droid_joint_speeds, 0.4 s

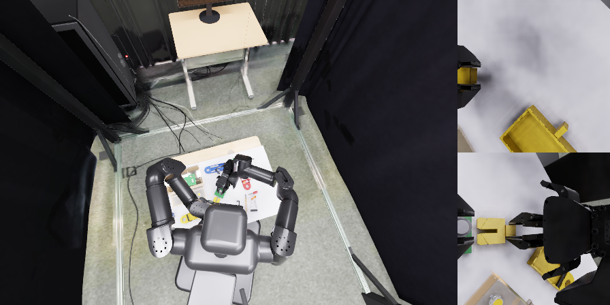R joints -67 -20 97 -84 -20 -12 78, 281 43 99, -61 22 -76, 34 94 0, 21. L joints -97 22 -150 -148 -44 29 -59, 188 83 52, 19 -6 -98, 34 94 1, 19. Camera 66 -6 1294, 38 2 -92, 8 -100 2

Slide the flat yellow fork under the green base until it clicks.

[0.00, 0.00, 0.00, 0.00, 0.00, 0.00, 0.00, 1.00, 0.05, 0.02, 0.03, 0.03, -0.02, -0.03, -0.03, 1.00]
